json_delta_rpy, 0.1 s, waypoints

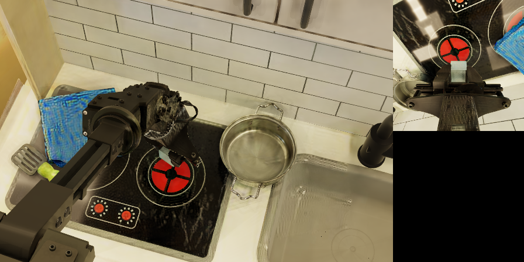R 329 -29 50, 19 -10 -98, 37 93 -2, 24. Camera -8 -163 795, 44 13 -89, 28 -96 0

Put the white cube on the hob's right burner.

{"arm": {"position": {"x": -13.8, "y": -0.9, "z": -13.9}, "rotation": {"roll": -0.2, "pitch": -1.9, "yaw": -0.1}, "grip": 0.00}}
